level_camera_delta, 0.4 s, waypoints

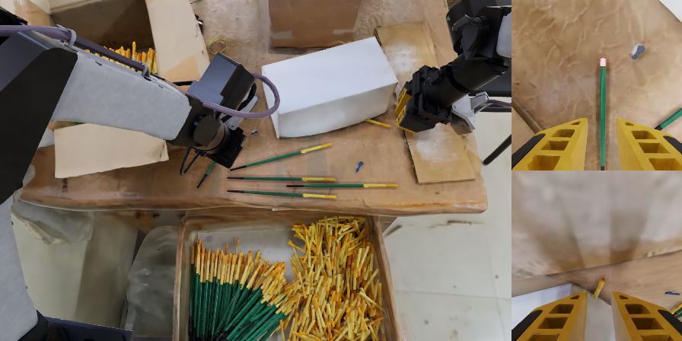R 230 618 376, -41 91 5, -19 -3 -98, 18. L -103 612 331, 3 93 36, 85 17 -50, 22. Camera 651, -6 91 41, 100 7 0

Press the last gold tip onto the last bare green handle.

R489501496510509499499 L500500500500500500501
